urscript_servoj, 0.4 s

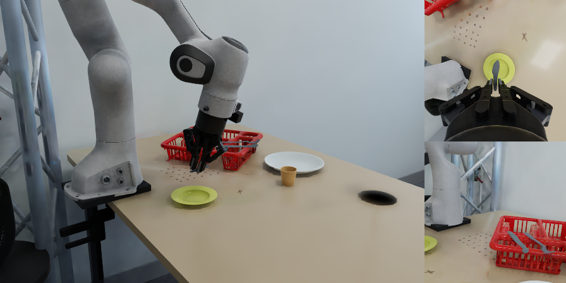R joints -28 -20 -38 -166 -16 131 -117, 125 -229 112, -15 26 -95, 36 -88 -30, 13. Camera -446 -1062 480, 57 77 -29, 80 -60 0
servoj([-0.4815, -0.3416, -0.6568, -2.8955, -0.2850, 2.2860, -2.0368])
rq_move(215)

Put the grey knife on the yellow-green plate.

servoj([-0.4547, -0.1993, -0.7315, -2.9560, -0.2801, 2.4719, -2.1141])
rq_move(255)
